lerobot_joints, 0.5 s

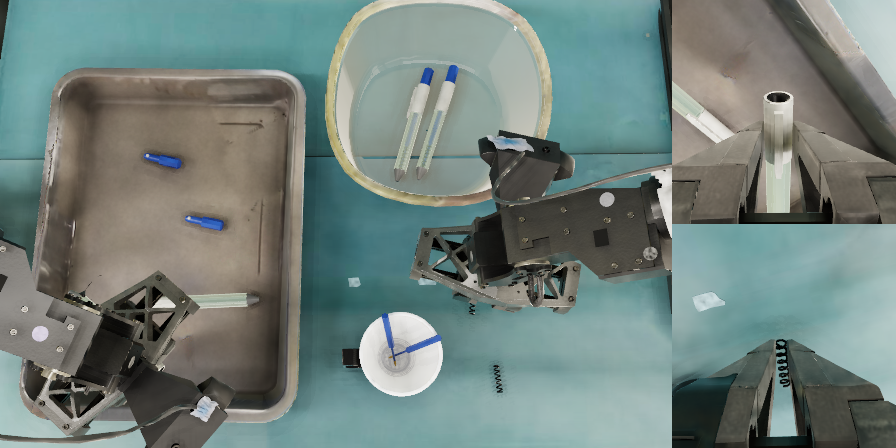R joints 3 4 35 0 51 107, -21 -152 55, 0 0 -100, -23 -97 0, 6. L joints -20 -2 36 1 56 19, -99 187 83, 1 0 -100, -77 64 -1, 14. Camera -157 -4 812, 26 0 -97, 1 -100 0
{"right_j1.pos": 3.4, "right_j2.pos": 4.1, "right_j3.pos": 34.7, "right_j4.pos": -0.4, "right_j5.pos": 51.3, "right_j6.pos": 106.9, "right_grip.pos": 8, "left_j1.pos": -20.4, "left_j2.pos": -1.7, "left_j3.pos": 35.8, "left_j4.pos": 0.9, "left_j5.pos": 56.4, "left_j6.pos": 19.4, "left_grip.pos": 20}

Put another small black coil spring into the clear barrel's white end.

{"right_j1.pos": 10.6, "right_j2.pos": -6.4, "right_j3.pos": 36.7, "right_j4.pos": -13.9, "right_j5.pos": 52.8, "right_j6.pos": 112.0, "right_grip.pos": 0, "left_j1.pos": -20.5, "left_j2.pos": -2.1, "left_j3.pos": 36.0, "left_j4.pos": 2.4, "left_j5.pos": 55.3, "left_j6.pos": -39.1, "left_grip.pos": 0}
